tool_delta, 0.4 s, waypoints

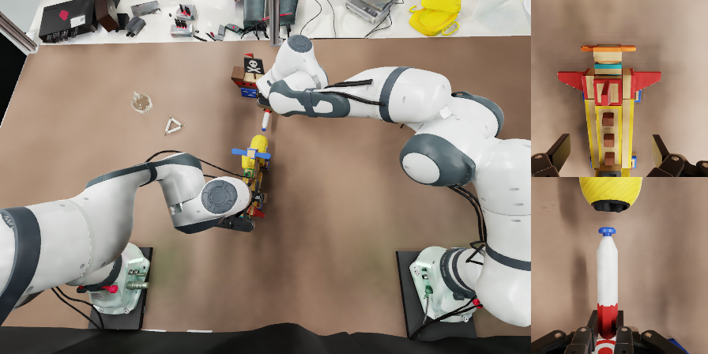R -24 879 578, -27 96 6, -94 -28 17, 21. L -101 834 217, 3 96 26, -99 -1 17, 86. Camera 946, -4 95 32, 100 4 0

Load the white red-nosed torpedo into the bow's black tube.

R499505515497502499479 L499497498501501500499
